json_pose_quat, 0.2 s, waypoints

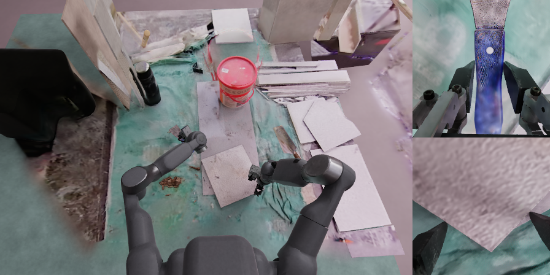R 412 -255 14, 1 3 -100, 91 -41 0, 88. L 667 155 66, 36 27 -89, 60 -80 0, 30. Camera 75 16 1383, 43 1 -90, -1 -100 -2
{"right": {"position": [0.412, -0.255, 0.014], "rotation": [0.010, -0.840, -0.542, -0.013], "gripper": 0.088}, "left": {"position": [0.667, 0.155, 0.066], "rotation": [0.073, -0.922, -0.308, -0.222], "gripper": 0.030}}

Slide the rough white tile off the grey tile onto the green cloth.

{"right": {"position": [0.417, -0.246, 0.015], "rotation": [0.011, -0.839, -0.543, -0.016]}, "left": {"position": [0.660, 0.183, 0.071], "rotation": [0.060, -0.939, -0.251, -0.226], "gripper": 0.000}}
